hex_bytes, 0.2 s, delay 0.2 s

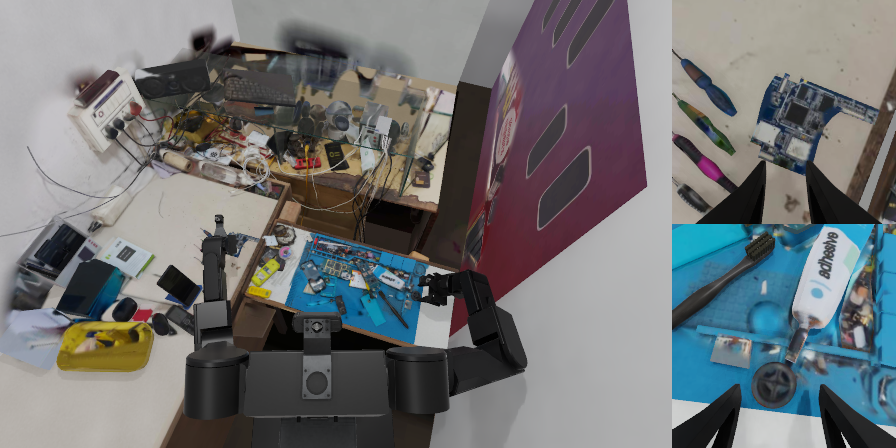R 335 1279 437, -61 79 11, 15 -2 99, 54. L -377 1238 604, -4 88 47, 100 -1 9, 28. Camera 1314, 2 87 49, 100 -2 0

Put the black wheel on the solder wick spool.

7F97F484980D80A7F9756800800800800800800B7D
